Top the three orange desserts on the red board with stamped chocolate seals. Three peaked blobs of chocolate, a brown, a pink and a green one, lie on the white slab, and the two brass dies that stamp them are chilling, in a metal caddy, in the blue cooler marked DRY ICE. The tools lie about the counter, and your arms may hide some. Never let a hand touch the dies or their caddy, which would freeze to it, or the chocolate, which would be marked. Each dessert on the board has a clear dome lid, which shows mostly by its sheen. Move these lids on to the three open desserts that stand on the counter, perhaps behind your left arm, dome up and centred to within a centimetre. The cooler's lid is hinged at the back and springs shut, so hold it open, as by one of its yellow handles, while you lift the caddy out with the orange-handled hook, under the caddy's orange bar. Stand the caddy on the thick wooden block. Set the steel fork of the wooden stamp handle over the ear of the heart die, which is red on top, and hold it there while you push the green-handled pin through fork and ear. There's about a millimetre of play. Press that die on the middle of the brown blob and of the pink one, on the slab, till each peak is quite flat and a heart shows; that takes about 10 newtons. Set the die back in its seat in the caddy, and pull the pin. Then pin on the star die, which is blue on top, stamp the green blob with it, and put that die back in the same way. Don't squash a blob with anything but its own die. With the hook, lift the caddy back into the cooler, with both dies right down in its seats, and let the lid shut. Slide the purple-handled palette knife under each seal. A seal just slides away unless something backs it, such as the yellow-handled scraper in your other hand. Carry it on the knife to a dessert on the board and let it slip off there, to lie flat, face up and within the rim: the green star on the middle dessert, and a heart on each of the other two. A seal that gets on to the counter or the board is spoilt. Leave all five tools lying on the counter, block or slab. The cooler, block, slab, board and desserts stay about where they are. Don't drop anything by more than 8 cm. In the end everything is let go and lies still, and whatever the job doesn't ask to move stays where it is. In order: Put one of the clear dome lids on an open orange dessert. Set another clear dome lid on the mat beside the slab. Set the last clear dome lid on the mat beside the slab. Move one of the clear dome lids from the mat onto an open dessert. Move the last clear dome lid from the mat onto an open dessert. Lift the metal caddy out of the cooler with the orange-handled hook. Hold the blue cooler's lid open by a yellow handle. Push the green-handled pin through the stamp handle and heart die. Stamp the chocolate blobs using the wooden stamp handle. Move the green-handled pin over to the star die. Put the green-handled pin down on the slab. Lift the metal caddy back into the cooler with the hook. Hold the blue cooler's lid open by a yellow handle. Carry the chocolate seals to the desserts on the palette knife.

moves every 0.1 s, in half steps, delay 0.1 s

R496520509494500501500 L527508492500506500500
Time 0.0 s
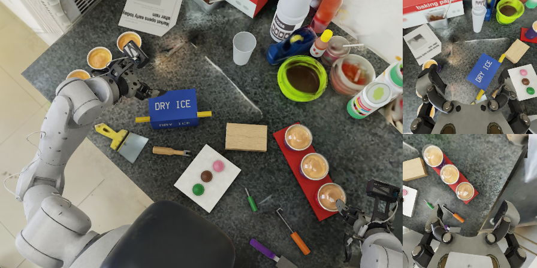C575 R606738263516582555596501471121e587718158 L464732357561557556566503425121e384745276

R494542517489498504500 L557514483498512501500
R487552526487498505500e508504535 L571518479498516501500e492478527
R492530518492498502500e509486516 L543510488500510500500e479472520
R495526516492498502500 L539516488500510504500
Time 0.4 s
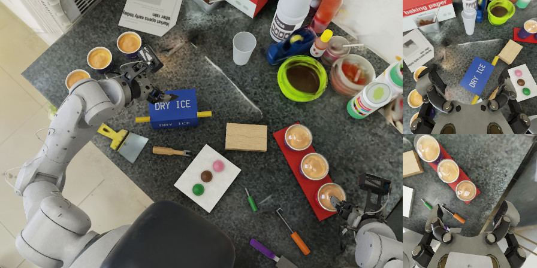C575 R605746266514586549596501472121e588720163 L474734354565557551560503420121e385743279

R499536519489500501500 L557518483499512503500
R488550525487498505500 L570518478498516501500
R489530517493498504500e508486518 L543510488498510501500e504486520
R491530516493498504500e510480518 L542510489500508500500e504486523
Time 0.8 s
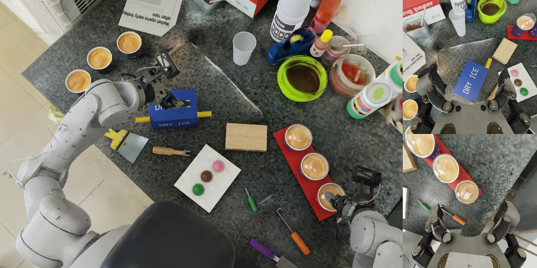C575 R603754270511590543596501473121e588721169 L484738351568558545553503415121e387742283

R501538515487500501500 L556514485501512502500
R494550522486500503500 L570520478499516503500
R490530519492498502500 L543510488498510501500
R495510507e507478505 L543508488498510501500
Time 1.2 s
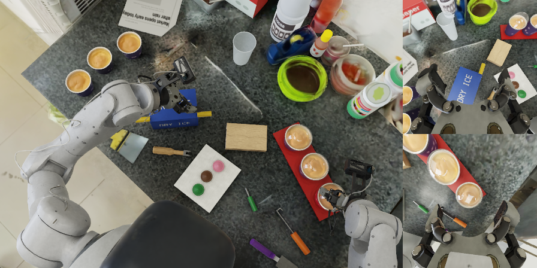C575 R603761273510593536596500473121e589720174 L495740348571559539546503411121e391741288

Re511468494 L558514484500512500500
R509496495 L570518478498516501500
R504496500 L542510486498510501500e521496518
L543508488500508500500e523494517
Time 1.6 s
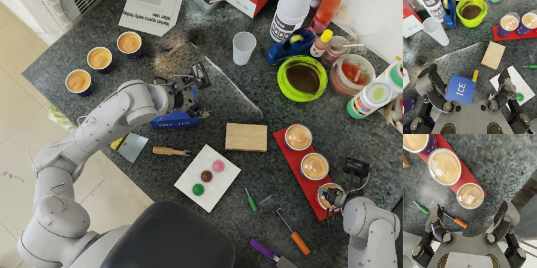C575 R602762274510593535596500473121e591717175 L506743344574559532538503408121e398741291

Re506480494 L558516484501512502500
Re506476494 L570520478499516503500
R507498496 L543508488498510501500
R504498498 L543508488500510500500
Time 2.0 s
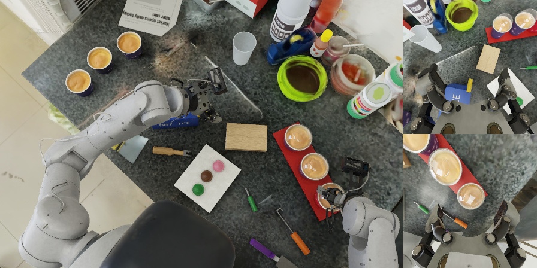C575 R602762274510593535596500474121e591714174 L516746341575560526531503405121e405741294

L558514484500512500500
L571518475498514501500
Re504482495 L542510486498508501500
Re504478495 L543510488498510501500
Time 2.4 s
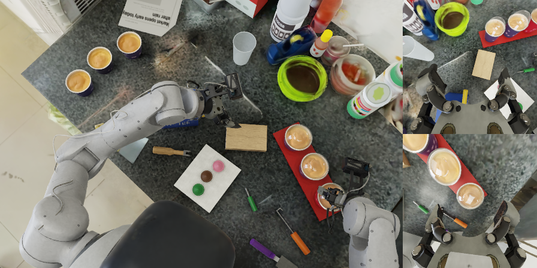C575 R602762274510593535596500473121e591714174 L527749338577561520523502403121e413741296

R506498499 L558514484500514500500
R504498500 L570516478498516501500
L542510486499508503500
L543508488500508500500
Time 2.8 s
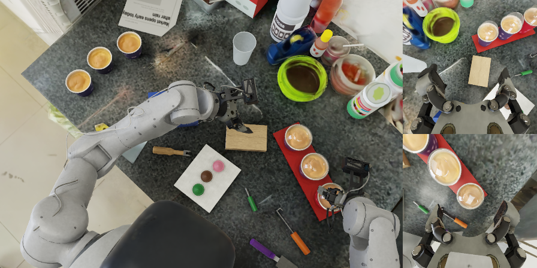C575 R602762274510593535596500473121e592711174 L537751335578562512514502401121e422740297

L558514484500512500500
Re503482496 L568520479499514503500
Re504480495 L542510486499510503500
R504496498 L543508488498510501500
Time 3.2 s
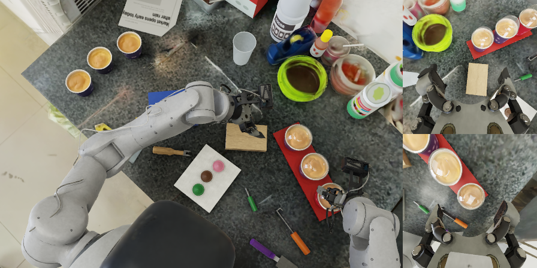C575 R602762274509593535596500474121e592710174 L548754331578562506506502400121e431739298

L558514484498512501500
L570518478498514501500
L542510486500508500500
L542510489501508502500
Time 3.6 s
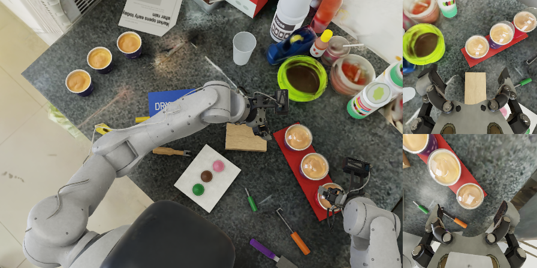C575 R602762274510593535596500473121e593709173 L559757328578563499498501400121e440735298

L558514484501512502500
L564514479498514501500
Re504484498 L541510487498510501500
Re504482498 L533508493499506503500
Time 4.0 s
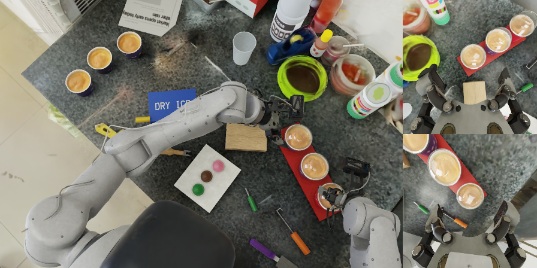C575 R602762274510593535596500473121e593708173 L569759325577563492490500401121e450731297

R504498500 L535508492501506502500
L533506489500508500500
L525508491
L520506496501504502500
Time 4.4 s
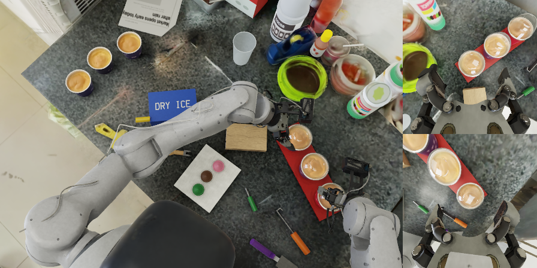C575 R602762274510593535596500473121e593706173 L575761323576563489485500401121e456727296

L517504493
L514502497
L511504496500502500500
L511504496
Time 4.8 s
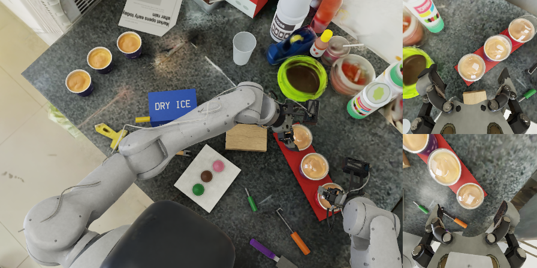C575 R602762274510593535596500473121e593706173 L579762322576564487483500401121e460724295

Re502486499 L512502498500504500500
Re502486499 L511502496
R504498500 L506502499
hold
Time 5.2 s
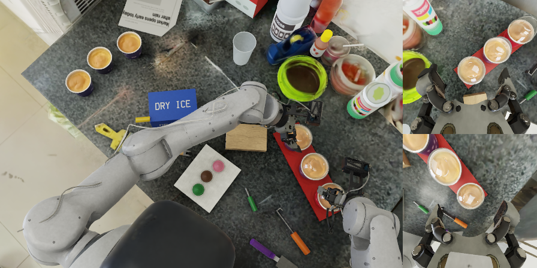C575 R602762274510593535596500474121e593705173 L581762322576564486481500402121e463722295

hold
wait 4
R499520498
R499540498
R497552495 L500522500
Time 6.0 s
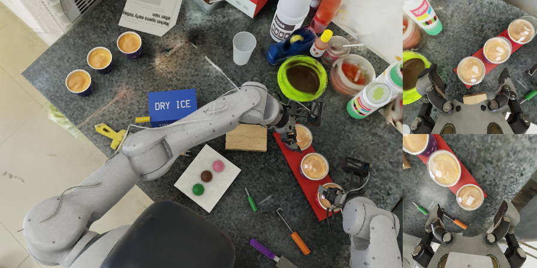C575 R602764274510593536596500473121e593705173 L581762321576564486481500402121e463722294

R497544495 L499542498
R495534496 L496550497
R498520496 L496532497
R498518496 L498524496
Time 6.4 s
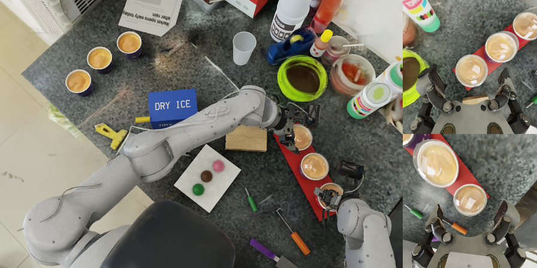C575 R602771274510593536596500473121e593707173 L581769322576564486481501402121e464722293

R499518498 L499524498
R496520497 L498528496
R497516499 L496524497
R497514499 L498518496
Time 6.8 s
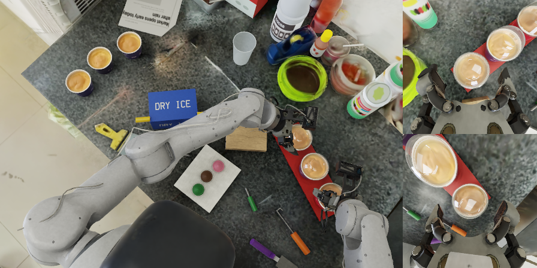C575 R602774273510593536596500473121e593708173 L581773321576564486481501402121e464722293

R499512498 L499516498
R499510498501500502500 L499516498
R499510498 L499514498
R498510496 L499512498
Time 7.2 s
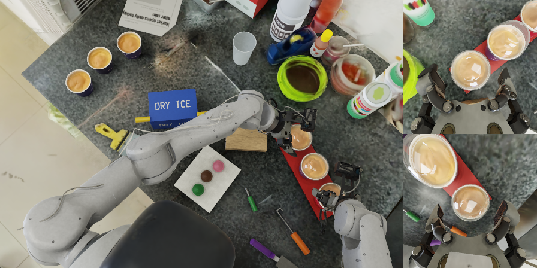C575 R602776274510593536596500473121e593708173 L581776321576564486481500402121e465723292

R501508497 L499510498
R501506497498500501494 L497506499498500501494e502490504
R499504498500500500494 L498502501498500501494e501490506
R497502499500500500488 L498502508501500502488
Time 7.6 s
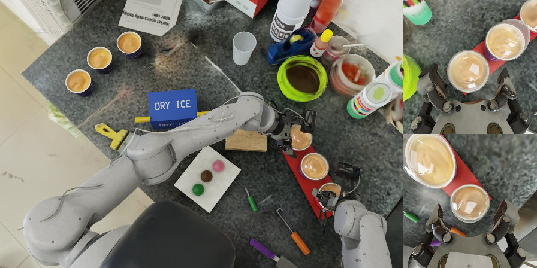C575 R602777274510593536596501473118e593709173 L581777320576563485481499402118e465722292

R496502497498500501488 L498502505501500502488
R498502496498500501488 L500500500500500500488
R499502498500500500488 L499498498500500500488
R499502498500500500488 L500500500500500500488
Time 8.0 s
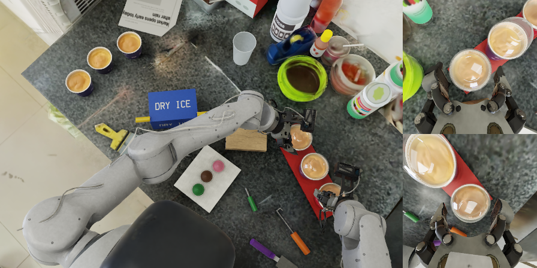C575 R602777273510593536596501473102e593709173 L581777321575564485481500402101e466721292

R499502498500500500488 L498504501500498500488
R499502498500500500488 L498504501500498500488
R499502498500500500488 L497502499500500500488
R499502498498500501488 L496502502498500501494
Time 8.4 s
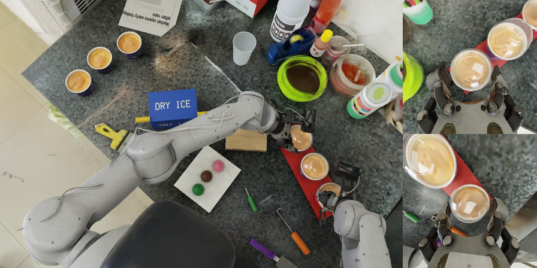C575 R602777274510593536596501473087e593709173 L581777321575564486481500402091e466721292

R499502498498500501488 L496502502498500501494
R499502498500500500494 L499502503500500500494
R499502498500500500494 L498502501500500500504
R499502498500500500494
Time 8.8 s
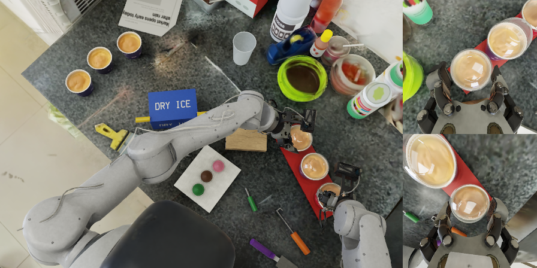C575 R602777274510593536596501473087e593709173 L581777321575564485481500402091e466721292

R499502498498500501504
hold
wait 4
R499454498 L496456505
R497406499 L492412507500498500500
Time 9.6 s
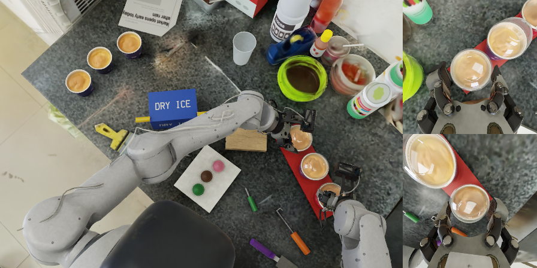C575 R602776273509593535596501473087e593708173 L580776321575565485481499402091e464722293

R482406526505494497500 L475420521501494497500
R464438543505488497500 L455458530501492497500
R449464544502484499500 L441486535500490500500
R446476548504484498500 L443490534501490497500
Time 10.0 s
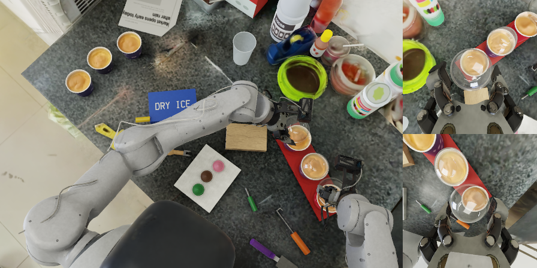C575 R597763277507593535597501478087e593706176 L573764326575565489486499401091e455725298

R443488550504484498500 L443492534501490497500
R438494550502484499500 L440500535500490500500
R457496535500490500500 L462498523
R460496536500490500500 L462498523499494498500
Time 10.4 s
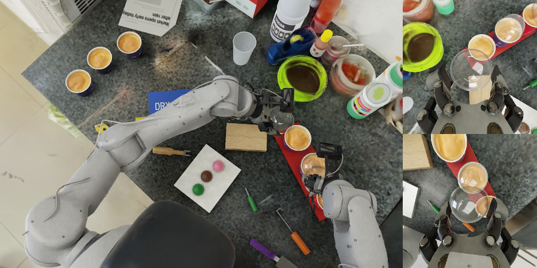C575 R586761285504593536599500488087e593706185 L562764332576565494493500400091e443730301

R453496544502488499500 L452496529499492498500
R441496551502484499500e494488551 L439500538500488500500
R459498534502488499500e496484534 L461498524500492500500
R462494535502488499500 L462498523500494500500
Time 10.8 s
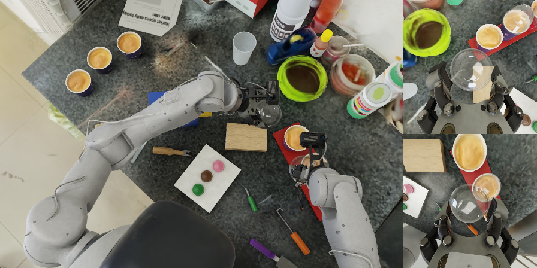C575 R576761293501593536600501496087e592705194 L552764338576564499499499400091e435732302

R452496542502488499500 L452496529502492499500
R438496550502484499500 L440498540502490499500
R457496535500488500500 L461500524500494500500
R460496536500490500500 L461498524500492500500e474510494
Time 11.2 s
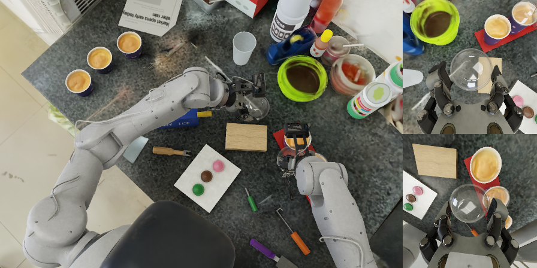C575 R567761300498593536600500505087e590705202 L542763344576564504505500400091e427734303

R452496542502488499500 L452496529499492498500e467512493
R440496549502484499500e479484553 L442498539499490498500
R459496534502490499500e486480537 L461498524500492500500
R462494535502490499500 L462498523500492500500
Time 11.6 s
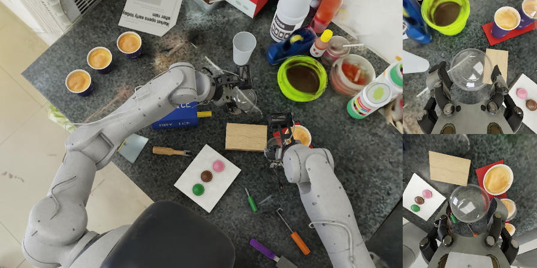C575 R558761308494593536599501514087e586703211 L533763350576564508511499401091e420735302

R451496543502486499500 L452498529502492499500
R438496550502484499500 L438498541502490499500
R457496535502490499500 L461498524500494500500
R460506536503490501500 L461498524500492500500
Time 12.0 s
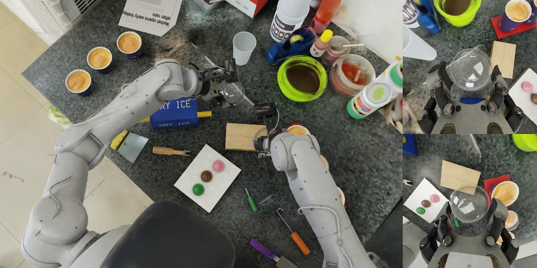C575 R549761315492593535598500522086e581702220 L523764356575564513517500401091e413735301

R452516542503488501500 L450496530499490498500
R443522545500486500500 L438498541502488499500
R461514528500490500500 L463498525502494499500
R479528516 L462498523500494500500
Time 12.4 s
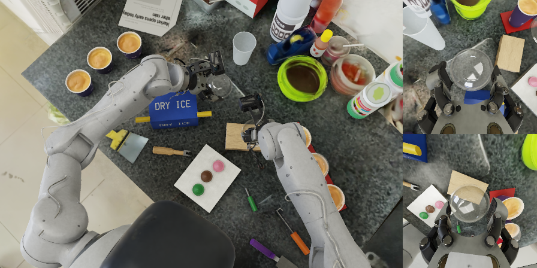C575 R540763322489593535595500530086e575703227 L513763362574564518523500403091e406734301

R486548512502496499500e488514511 L450496530499492498500
R482564510 L436496542502488499500
R489538506 L463498525500492500500
R495538503 L464498522500494500500
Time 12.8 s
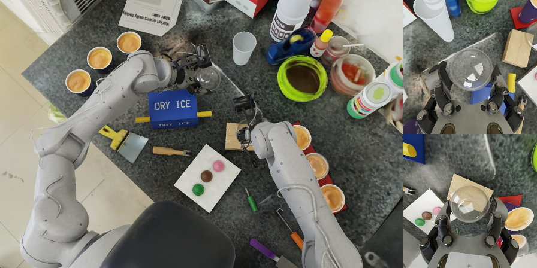C575 R537772325488593535595500532086e572706230 L503763368573564522529500404091e401733300

R497550504 L450498530500492500500
R499568498 L436498542502488499500
R499542498 L462500526502492499500
R497514499 L461500524500494500500
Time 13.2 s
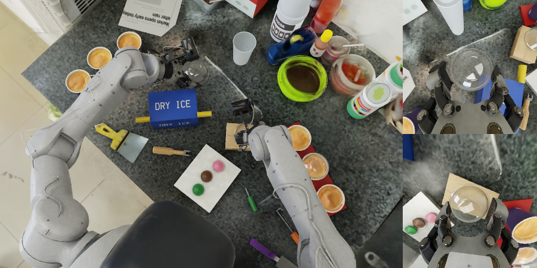C575 R537782325488593535595500532086e571710230 L494763374572564526534500406091e396731299

R497498504 L448498531499492498500
R497498504 L435498543500488500500e480498493
R497498504 L462500526500492500500e492502493
R497498504 L463498525500492500500
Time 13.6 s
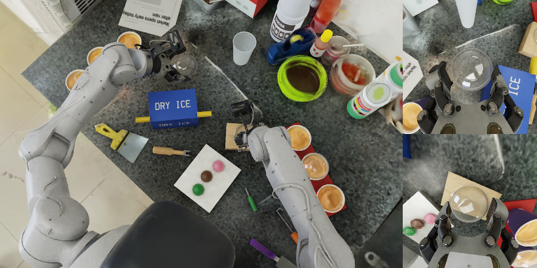C575 R537783325488593535595500532086e570711230 L484763380570564530540500408091e392730298

R499498503 L448500531500490500500
R499498503 L435498540502488499500
L461500524500494500500
L462500526499494498500
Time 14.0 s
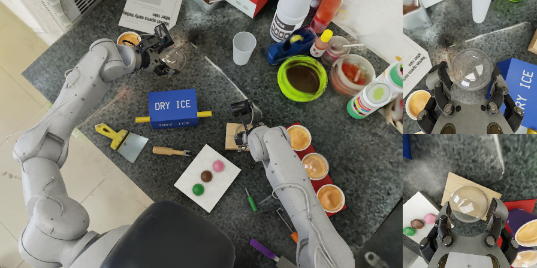C575 R537783325488593535595500532086e570711230 L474763385568564535545500411091e389729297

L449498532499490498500
L436494542502488499500
L463496525502494499500
L461500524500492500500
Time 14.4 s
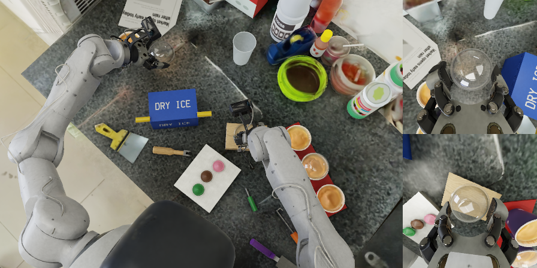C575 R537783325488593535595500532086e570711230 L464763391566564539550500414091e387727297

L449500532500490500500
L434498541500488500500
L462496526500494500500
L463494527502492499500
